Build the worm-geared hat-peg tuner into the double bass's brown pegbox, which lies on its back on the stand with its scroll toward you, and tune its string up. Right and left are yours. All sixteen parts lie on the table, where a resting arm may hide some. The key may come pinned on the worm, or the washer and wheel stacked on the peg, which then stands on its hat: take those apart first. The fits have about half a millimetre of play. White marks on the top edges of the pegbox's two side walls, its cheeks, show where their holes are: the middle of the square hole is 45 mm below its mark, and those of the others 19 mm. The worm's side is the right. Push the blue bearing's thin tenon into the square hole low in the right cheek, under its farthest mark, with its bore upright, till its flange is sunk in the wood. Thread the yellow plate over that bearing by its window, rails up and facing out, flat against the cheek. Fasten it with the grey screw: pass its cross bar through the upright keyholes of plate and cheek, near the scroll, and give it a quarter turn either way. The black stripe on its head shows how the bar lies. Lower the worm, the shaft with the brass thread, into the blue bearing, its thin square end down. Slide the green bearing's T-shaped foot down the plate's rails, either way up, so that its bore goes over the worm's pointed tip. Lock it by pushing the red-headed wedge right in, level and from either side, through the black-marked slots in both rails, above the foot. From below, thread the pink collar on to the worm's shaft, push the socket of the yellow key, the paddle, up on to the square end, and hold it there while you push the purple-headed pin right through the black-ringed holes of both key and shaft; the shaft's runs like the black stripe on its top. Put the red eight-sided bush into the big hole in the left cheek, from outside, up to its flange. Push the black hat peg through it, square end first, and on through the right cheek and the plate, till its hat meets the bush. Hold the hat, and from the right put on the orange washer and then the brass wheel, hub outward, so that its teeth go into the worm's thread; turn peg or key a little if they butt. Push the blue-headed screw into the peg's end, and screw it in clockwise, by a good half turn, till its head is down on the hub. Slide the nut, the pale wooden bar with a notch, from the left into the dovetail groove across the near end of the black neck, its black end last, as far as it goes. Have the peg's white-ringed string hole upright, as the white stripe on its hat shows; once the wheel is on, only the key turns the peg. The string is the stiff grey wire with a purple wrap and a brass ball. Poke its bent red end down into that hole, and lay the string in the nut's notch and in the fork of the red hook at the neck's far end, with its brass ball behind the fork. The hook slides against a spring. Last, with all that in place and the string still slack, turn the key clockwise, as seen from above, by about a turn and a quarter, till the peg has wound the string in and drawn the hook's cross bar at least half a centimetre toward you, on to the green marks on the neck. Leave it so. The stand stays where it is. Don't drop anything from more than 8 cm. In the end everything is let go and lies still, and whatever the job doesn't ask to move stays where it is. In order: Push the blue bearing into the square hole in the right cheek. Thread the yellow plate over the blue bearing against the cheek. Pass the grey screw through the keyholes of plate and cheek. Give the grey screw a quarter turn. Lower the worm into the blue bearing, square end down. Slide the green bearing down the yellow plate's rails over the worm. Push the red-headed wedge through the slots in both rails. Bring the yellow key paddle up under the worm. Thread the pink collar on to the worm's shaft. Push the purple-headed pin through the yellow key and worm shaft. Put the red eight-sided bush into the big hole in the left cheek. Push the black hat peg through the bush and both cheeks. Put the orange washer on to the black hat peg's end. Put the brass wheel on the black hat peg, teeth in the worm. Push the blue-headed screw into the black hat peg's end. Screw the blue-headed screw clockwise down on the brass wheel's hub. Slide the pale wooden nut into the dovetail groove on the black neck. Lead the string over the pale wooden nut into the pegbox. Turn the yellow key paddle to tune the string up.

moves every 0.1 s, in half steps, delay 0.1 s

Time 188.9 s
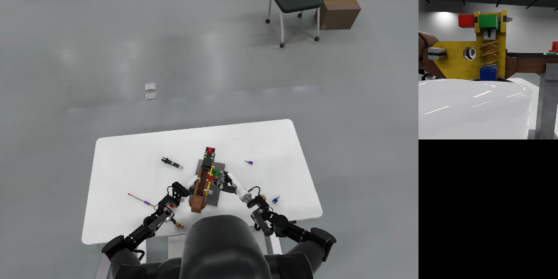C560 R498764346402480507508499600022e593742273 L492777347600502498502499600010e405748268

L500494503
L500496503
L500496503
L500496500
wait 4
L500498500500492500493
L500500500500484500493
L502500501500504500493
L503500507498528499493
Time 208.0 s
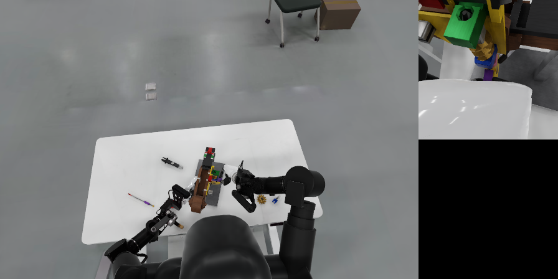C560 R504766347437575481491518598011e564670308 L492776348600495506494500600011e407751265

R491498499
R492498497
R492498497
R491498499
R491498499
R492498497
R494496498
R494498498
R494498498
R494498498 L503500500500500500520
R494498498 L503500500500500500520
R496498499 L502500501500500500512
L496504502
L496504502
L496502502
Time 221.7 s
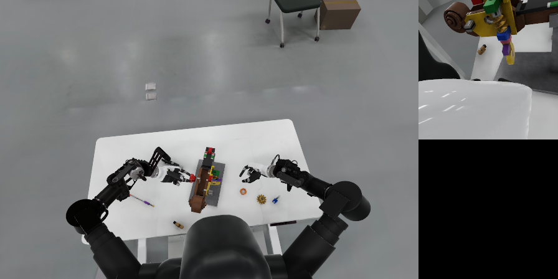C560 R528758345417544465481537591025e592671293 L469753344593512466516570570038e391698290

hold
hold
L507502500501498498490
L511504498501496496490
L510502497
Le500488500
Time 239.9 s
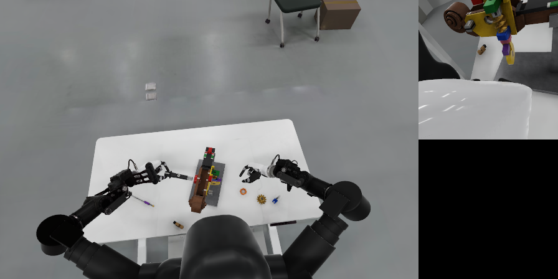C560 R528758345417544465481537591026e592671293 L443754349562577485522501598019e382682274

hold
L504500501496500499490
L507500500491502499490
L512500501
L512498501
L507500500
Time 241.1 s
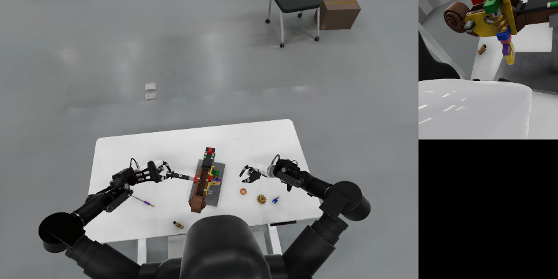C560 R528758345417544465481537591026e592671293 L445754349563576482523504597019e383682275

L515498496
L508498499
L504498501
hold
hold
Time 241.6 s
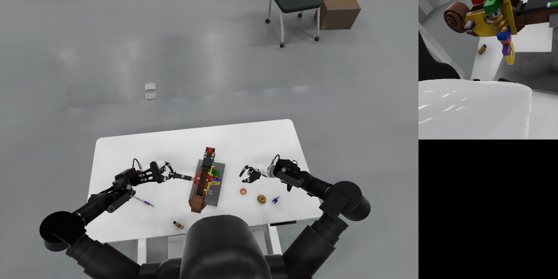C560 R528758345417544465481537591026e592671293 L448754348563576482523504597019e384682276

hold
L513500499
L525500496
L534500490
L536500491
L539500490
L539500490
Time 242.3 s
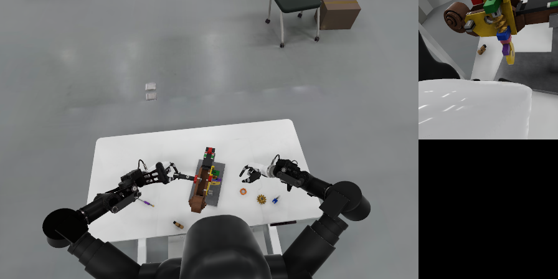C560 R528758345417544465481537591026e592671293 L453754348563576482522504597019e385682278

L533500491
L526500494
L515500496
L505500496
hold
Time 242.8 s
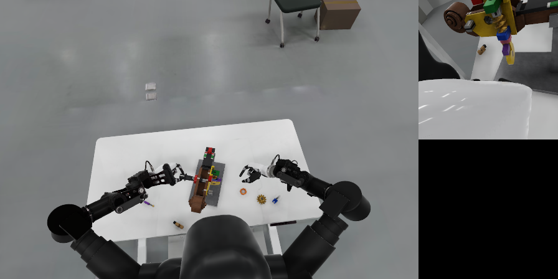C560 R528758345417544465481537591026e592671293 L460754346563576482523504597019e387681282

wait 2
L511500498
L520500497
L529500494
L532500493
L533500491
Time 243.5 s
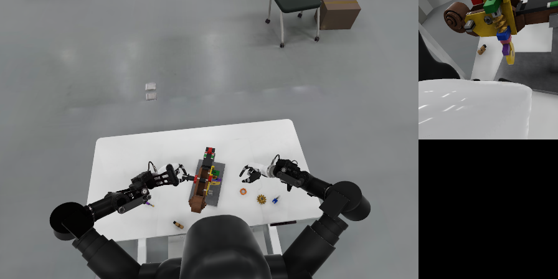C560 R528758345417544465481537591026e592671293 L464754345563576482522504597019e389681283

L533500491
L527500492
L522500493
L512500496
L507500497
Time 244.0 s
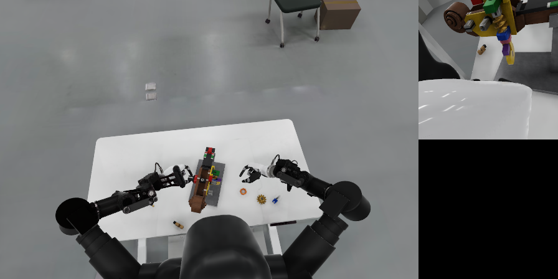C560 R528758345417544465481537591026e592671293 L470754344563576482522504597019e391682287

L504500498
L504500498
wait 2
R503514500509488494500
R506530499521476488500
R508548499527466482506
R508556496531458480506
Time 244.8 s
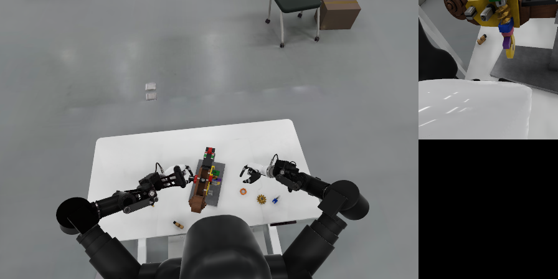C560 R529762346425553461472528592027e591673295 L470754344563576482523504597019e392682287

R508562496535454478509
R508566496538454478508
R508568496538454478510
R509566494537452475508
R506564495536452477509
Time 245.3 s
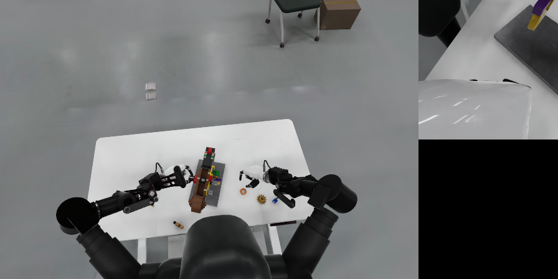C560 R532776346453579459442508581036e587677301 L470754344563576482523504597019e392682287

R505562496535454478508
R506558495531460480508
R502552494527464482506e492542514
R502544494523470485500e505540506
R511540495518478488500
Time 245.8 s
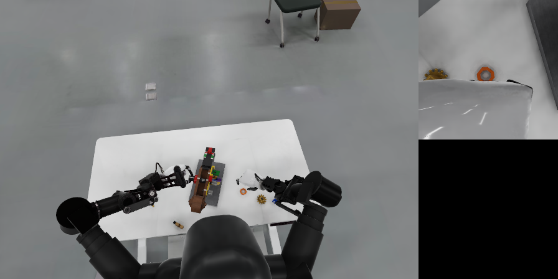C560 R534790345485596476414500552046e581685307 L470754344563576482523504597019e392682287

R507524497509488494500
R500508497
hold
hold
R498516499
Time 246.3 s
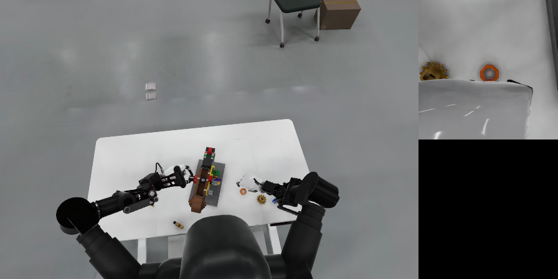C560 R535796345492598483410501543046e581690308 L470754344563576482523504597019e392682287

R498530496
R499538494
R498536496e520542492
R498528496e528538488
R516528492
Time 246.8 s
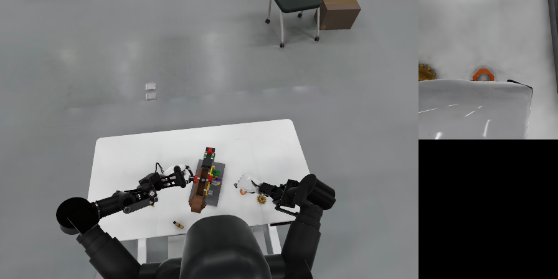C560 R533801345492598484409499541046e581696308 L470754344563576482523504597019e392682287

R508518496498502499486
R500510500500502500486
R499504502500500500460e513512492
R500502500500500500465e513508492
R510504497498502499471
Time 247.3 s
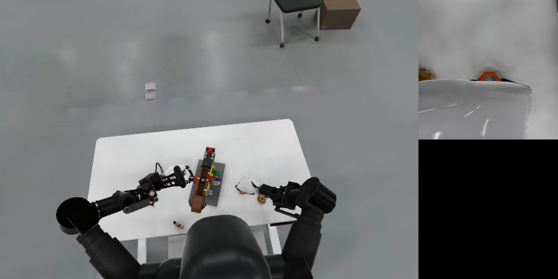C560 R534805344492598483410500543032e584700307 L470754344563576482523504597019e392682287

R504502498500502500471
R502500501500500500471
hold
hold
hold
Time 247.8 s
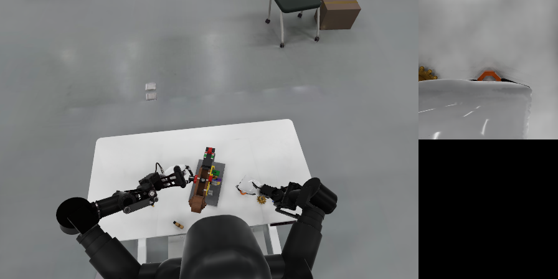C560 R535805344492598483410501543032e585700306 L470754344563576482523504597019e392682287

hold
R500472500497504500490
R499442502496506502490
R489434505485520511490
R483442503471534516490
R482450497466538517490
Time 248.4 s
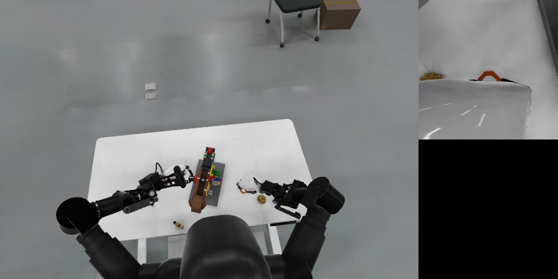C560 R534796343485595473416502554032e588694304 L471754344563576482523504597019e392682287

R481452499465540519490e523484482
R481454499463542521490e523488482
R485458494462542520490
R485460494466538517490
R484460498468536517490
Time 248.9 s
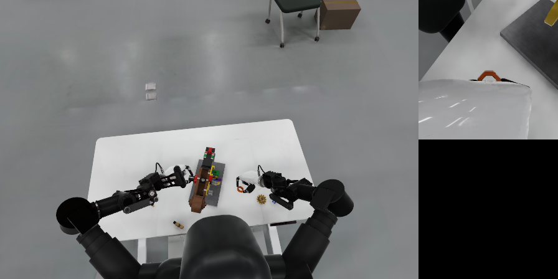C560 R528785342455577454441513579032e592689301 L471754344563576482523504597019e392682287

R487468498471532514490
R488470499476528513490
R494482501488514506490
R499494502
hold
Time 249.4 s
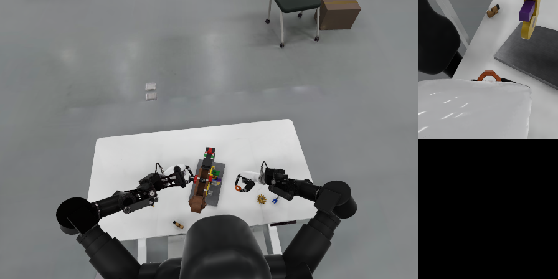C560 R526778341437561452457525587032e593688299 L471754344563576482523504597019e392682287

R499498504
R499498502
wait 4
R494490498491512506490
R490480498480522511490
R488470496472530515490
R488466496468536517490
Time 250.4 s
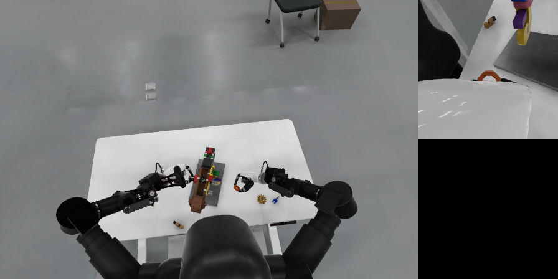C560 R524775341429553453466532588032e594687298 L471754344563576482523504597019e392682287

R488462496464538516490
R485460494463540518490
R483460496463542518490
R485462494462542520490
R483460496462542520490
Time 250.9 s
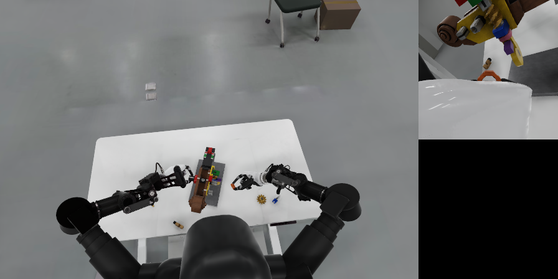C560 R519765339407524472491559580032e596685296 L471754344563576482523504597019e392682287

R485460494462542520490
R485460494463542518490
R486460495463544518490
R485460494465540519490
R486464492466538517490
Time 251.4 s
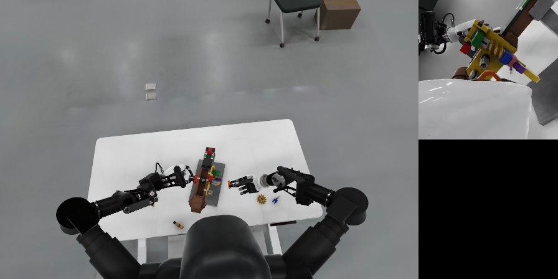C560 R514754338400502507505584554032e599684292 L471754344563576482523504597019e392682287

R489470495470534515490e502482490
R489472495472530515490e501480491
R487468501479526512490
R491476499481522509490
R497488498490512503490
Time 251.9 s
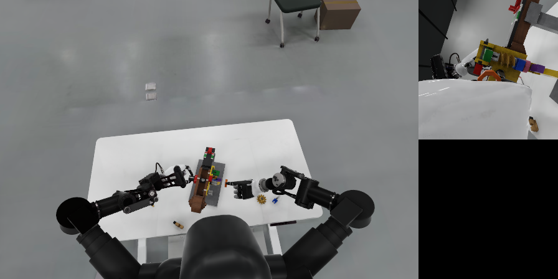C560 R511747336407495536505596527032e600681290 L471754344563576482523504597019e392682287

R500496500
hold
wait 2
R495506504499500502490
R488514506496502502490
R482524505494502501490
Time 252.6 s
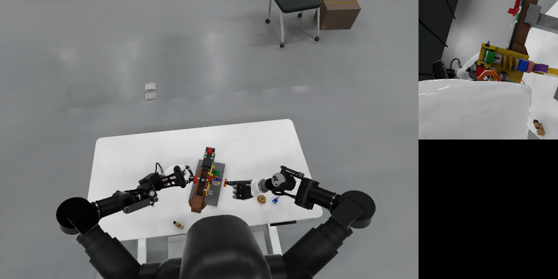C560 R510746337408495539505597525032e600681290 L471754344563576482523504597019e392682287

R479528502493500500490
R479528502493500500490
R479528502494502501490
R482522502
R484514501496500499490
